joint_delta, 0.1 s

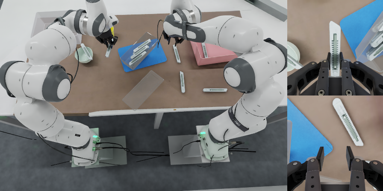R joints 8 12 14 -108 -3 118 49, 551 -174 123, -1 -1 -100, -41 -91 1, 41. L joints -19 5 -4 -115 0 121 -6, 548 227 127, 1 -2 -100, -22 -98 1, 22. Camera -156 20 1026, 37 0 -93, -4 -100 -2

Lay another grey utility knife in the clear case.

R468469485471507504400501 L484528483540513480536478
